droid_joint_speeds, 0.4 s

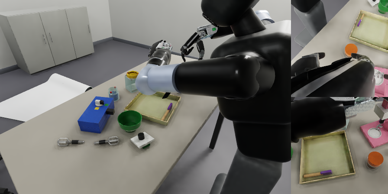R joints -67 -95 56 -110 -27 -4 35, 271 -213 159, -37 59 -72, 84 55 1, 61, tips 1 5 146, -9 81 135, -10 40 76, -28 43 76, -45 48 72. L joints -95 6 -55 -62 58 44 39, 432 -187 177, 32 -80 -50, 93 37 0, 21, tips -21 23 139, -11 61 125, 0 49 79, 16 48 69, 34 54 70. Camera -32 591 496, 49 -67 -56, -81 -59 0

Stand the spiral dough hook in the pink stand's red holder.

[-0.02, 0.05, -0.02, -0.29, 0.53, -0.27, -0.62, 0.72, -0.001, 0.049, -0.008, 0.001, -0.029, -0.007, 0.000, 0.000, 0.000, 0.000, 0.000, 0.000, 0.000, 0.000, 0.000, 0.31, 0.40, 0.17, -0.60, 0.26, 0.01, -0.18, 1.00, 0.000, 0.000, 0.000, 0.000, 0.000, 0.000, 0.000, 0.000, 0.000, 0.000, 0.000, 0.000, 0.000, 0.000, 0.000]
